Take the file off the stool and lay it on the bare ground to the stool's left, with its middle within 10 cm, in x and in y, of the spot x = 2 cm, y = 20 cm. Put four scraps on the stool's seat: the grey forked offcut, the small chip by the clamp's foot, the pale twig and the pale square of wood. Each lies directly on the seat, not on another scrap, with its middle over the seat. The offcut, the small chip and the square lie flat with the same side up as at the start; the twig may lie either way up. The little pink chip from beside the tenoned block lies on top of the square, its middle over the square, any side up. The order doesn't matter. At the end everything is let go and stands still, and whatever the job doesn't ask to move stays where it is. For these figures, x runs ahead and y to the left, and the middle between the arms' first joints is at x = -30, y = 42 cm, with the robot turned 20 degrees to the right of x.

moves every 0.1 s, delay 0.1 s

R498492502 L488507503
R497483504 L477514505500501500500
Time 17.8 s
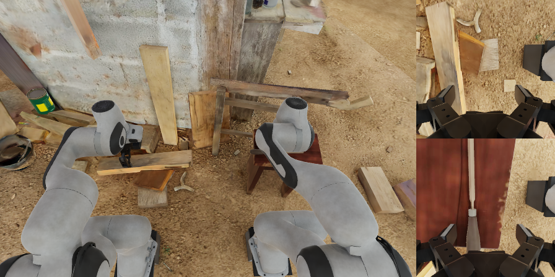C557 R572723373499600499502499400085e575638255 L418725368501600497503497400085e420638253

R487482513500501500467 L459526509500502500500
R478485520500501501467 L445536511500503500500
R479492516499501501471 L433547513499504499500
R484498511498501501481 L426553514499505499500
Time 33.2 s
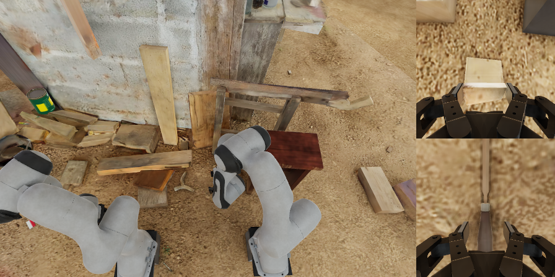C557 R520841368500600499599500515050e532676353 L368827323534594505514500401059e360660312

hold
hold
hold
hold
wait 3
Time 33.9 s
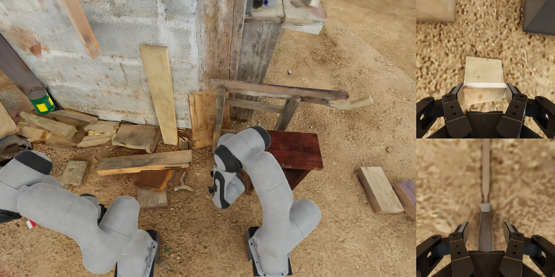C557 R520841368500600499599500515050e532676353 L367827323534594505515500401059e359660312

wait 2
R499490500 L508501502
R498482500500498500500 L516503504
R487470502500491500500 L522513506
R477461503500483499500 L525521506
R463463504500473498492 L519525503
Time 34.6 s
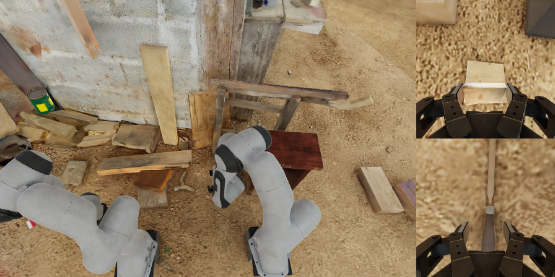C557 R517837370498600500598502521050e532673351 L371830325534594504515499401059e357664313

R451468505500465498492 L512527500
R442478506501460498492 L504523500
R437487509501458498500 L498518502503499500490
R434495511501458498500 L497511503503499501490
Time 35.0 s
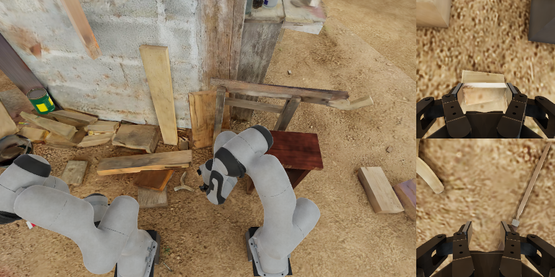C557 R503830371498600501586501552040e531667346 L375836324535594502515497401059e353671314

R433500513500459498500 L496505504503500501490
R439504513500464498500 L497501504503501501490
R446508513500468498500 L497499504503501501490
R465510509499479499500 L498499504503501501490
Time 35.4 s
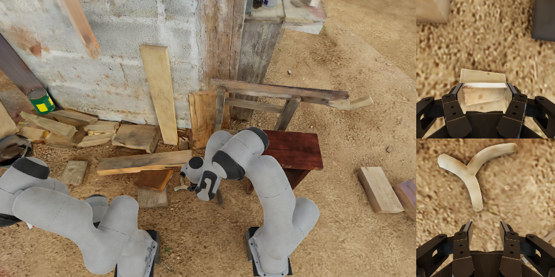C557 R483827374497600503558499581039e528668344 L375838324535594503516497401059e350674313

R482511506499489499500 L498499503503501501490
R494509503498495499500 L499498502503501500526
R500507501498498498500 L499498500502501500526
R500505500 L500498499501501500526
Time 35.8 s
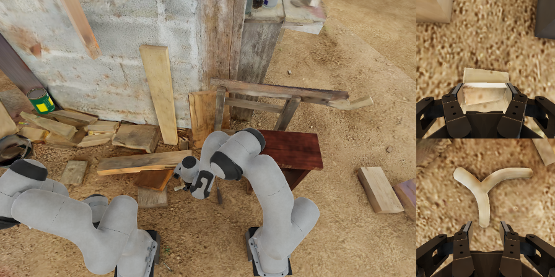C557 R477829376497600503547499588039e526671345 L374838325534594505516500401062e350674311

R500503500 L501498500500501500520
R499502500 L502499500500501500512
L502499500
L502499500
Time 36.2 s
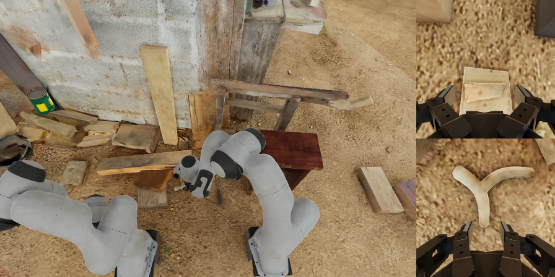C557 R477830376498600502546499589039e527672346 L374838325534594506516500401085e349674310

L502499499
L502499499
L502499499
hold
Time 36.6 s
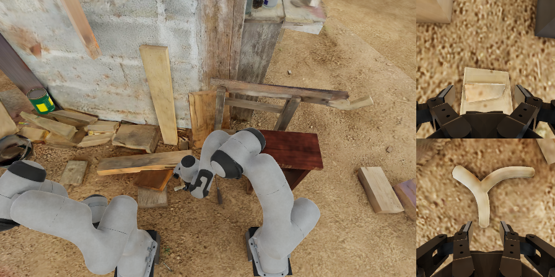C557 R477830376499600501546500589039e527672347 L374838325534594506515500401085e349674310

hold
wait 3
R496509500 L506501500500499498500
R492519501 L514503500500499496500
R491530501 L516510501500499496500
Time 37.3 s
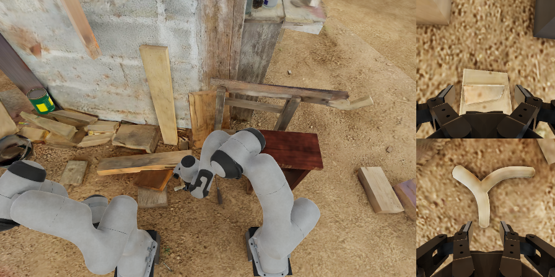C557 R476831376499600501546500589039e526674347 L375838325535594505515500401085e349675310

R491538501 L516516502500499496500
R493535501 L512518503500499497500
R495529503 L506518503
R495518505 L501514504
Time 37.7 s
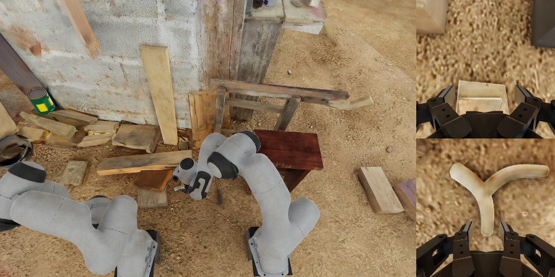C557 R475840375500600499545501589039e524680349 L380840324538593504514499401085e348677310

R495509506503501502500 L498511504
R496504505503501502500 L496508504
R496501504503501502500 L496507504
R497501503503501501500 L496507504
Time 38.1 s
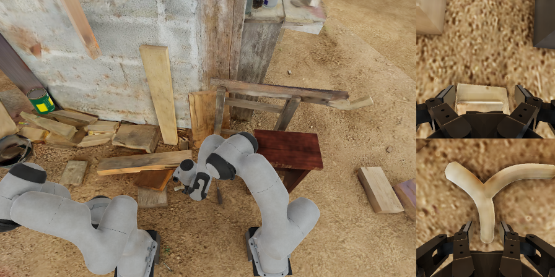C557 R475842375499600499545501589039e523683350 L381841324538592504513499401085e347679311

R497501503502501501500 L496507504
R498501502 L496506503
R498501501 L496505503
R500502501501501501460 L496504502500499500460
